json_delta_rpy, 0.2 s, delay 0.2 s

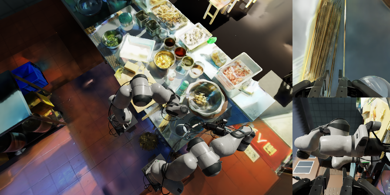R 469 -178 335, -51 86 0, 0 0 -100, 30. L 409 -18 65, 0 -3 -100, 53 -85 2, 24. Camera 35 -19 1440, 18 24 -95, 80 -59 0

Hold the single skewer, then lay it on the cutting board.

{"left": {"position": {"x": -0.1, "y": -0.3, "z": 0.0}, "grip": 0.26}}
